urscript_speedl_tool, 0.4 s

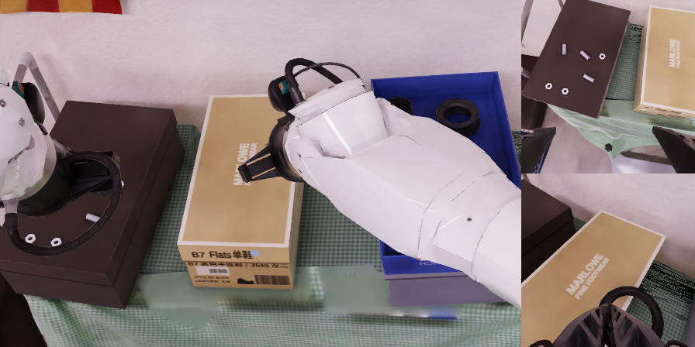R -84 778 647, -33 74 59, 89 4 45, 2. L -297 657 515, -3 90 43, 100 0 6, 88. Camera 957, -11 78 62, 99 14 0

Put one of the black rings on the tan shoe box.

speedl(in_tool([-0.002, -0.088, 0.069, 0.02, 0.01, -0.03]), a=5) # right
rq_move(255) # right
speedl(in_tool([0.000, 0.000, 0.000, 0.00, 0.00, 0.00]), a=5) # left
rq_move(0) # left
